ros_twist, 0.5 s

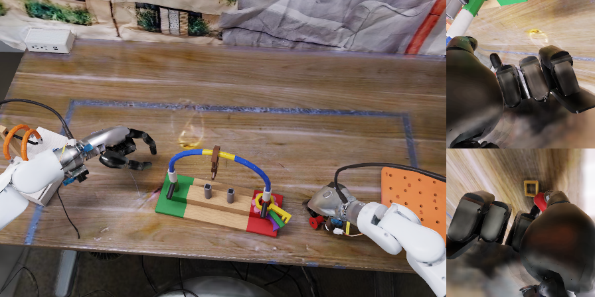R 440 -249 22, -1 -2 -100, -85 -53 2, 16, tips 1 -148 241, 1 -174 241, 9 -146 145, 33 -145 138, 48 -147 128. L 519 189 154, -14 -78 -61, 99 -13 -6, 27, tips -36 151 231, -36 186 231, -13 155 133, 7 158 128, 24 168 121. Camera -8 -32 1105, 51 4 -86, 8 -100 0

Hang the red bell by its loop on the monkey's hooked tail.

right_twist: {linear: {x: -0.044, y: 0.074, z: 0.161}, angular: {x: -0.20, y: -0.20, z: 0.45}}
right_gripper: {position: 0.000}
right_thumb: {thumb_x: 0.000, thumb_y: 0.000, thumb_z: 0.000}
right_index: {index_x: 0.000, index_y: 0.000, index_z: 0.000}
right_middle: {middle_x: 0.000, middle_y: 0.000, middle_z: 0.000}
right_ring: {ring_x: 0.000, ring_y: 0.000, ring_z: 0.000}
right_little: {little_x: 0.000, little_y: 0.000, little_z: 0.000}
left_twist: {linear: {x: 0.000, y: 0.000, z: 0.000}, angular: {x: 0.00, y: 0.00, z: 0.00}}
left_gripper: {position: 0.029}
left_thumb: {thumb_x: 0.000, thumb_y: 0.000, thumb_z: 0.000}
left_index: {index_x: 0.000, index_y: 0.000, index_z: 0.000}
left_middle: {middle_x: 0.000, middle_y: 0.000, middle_z: 0.000}
left_ring: {ring_x: 0.000, ring_y: 0.000, ring_z: 0.000}
left_little: {little_x: 0.000, little_y: 0.000, little_z: 0.000}
